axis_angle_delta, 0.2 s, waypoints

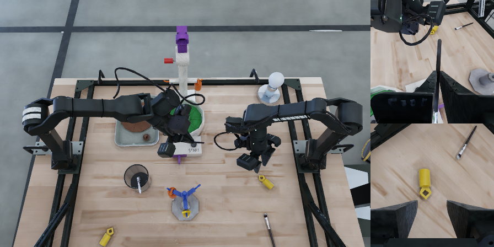R -33 -263 78, -56 -18 -81, -63 73 27, 43. L 29 -6 183, -25 -72 -65, -94 34 -1, 5. Camera -294 4 1020, 42 1 -91, 0 -100 -1

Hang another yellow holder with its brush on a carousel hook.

right position: -3.5 -2.5 -2.3; rotation: -0.96 -0.14 0.25 14.6; gripper: 4.4
left gripper: 0.0
